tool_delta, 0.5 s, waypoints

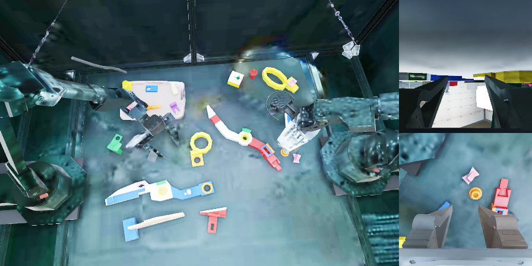R 281 720 262, 5 100 6, -77 8 -64, 41. L -98 776 250, 60 52 -61, 71 0 70, 55. Camera 795, -1 93 37, 100 1 0

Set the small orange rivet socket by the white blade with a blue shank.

R532505524491501480499 L500500500500500500500
